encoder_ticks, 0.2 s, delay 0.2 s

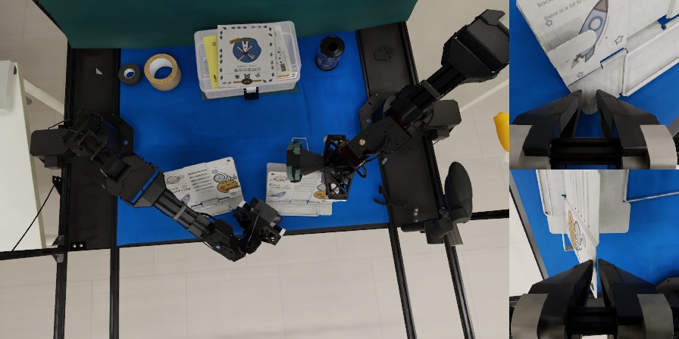R joints 35 -4 16 0 80 41, -184 -200 190, 2 -2 -100, 99 -11 2, 3. L joints -41 55 -30 49 74 -110, -248 -49 16, 55 -47 -69, -64 -77 2, 12. Camera -318 -2 941, 21 -1 -98, -8 -100 0
2447,2000,2230,2047,2953,2509,3,1586,2670,1701,2603,2886,801,12

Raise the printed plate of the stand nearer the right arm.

2532,2075,2121,2026,2989,2584,16,1588,2677,1698,2590,2886,805,12
